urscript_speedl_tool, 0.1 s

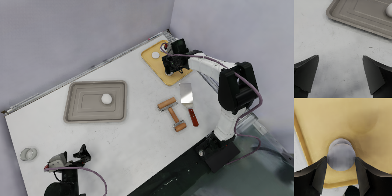R 144 715 467, -22 84 49, 91 0 42, 55. L -346 688 2, -35 24 90, 92 -7 38, 89. Camera 759, 0 93 36, 100 0 0

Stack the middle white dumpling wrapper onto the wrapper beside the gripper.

speedl(in_tool([-0.011, -0.003, 0.037, 0.00, 0.00, 0.00]), a=5) # right
rq_move(140) # right
speedl(in_tool([0.000, 0.000, 0.000, 0.00, 0.00, 0.00]), a=5) # left
rq_move(0) # left
